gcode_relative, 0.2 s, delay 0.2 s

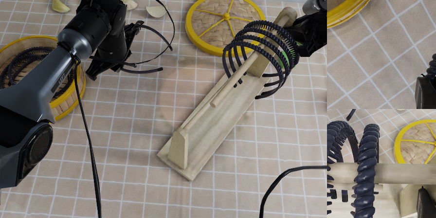R 544 -187 194, 42 67 -62, 86 -52 2, 11. L 493 165 88, 22 4 -97, 83 -53 17, 5. Camera 6 0 753, 50 6 -86, 12 -99 0

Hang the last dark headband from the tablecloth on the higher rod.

T1 G91 G1 X0.0 Y0.0 Z0.0 A0.0 B0.0 C0.0 S6.3
T2 G91 G1 X1.4 Y1.4 Z0.8 A0.0 B0.0 C0.0 S0.0
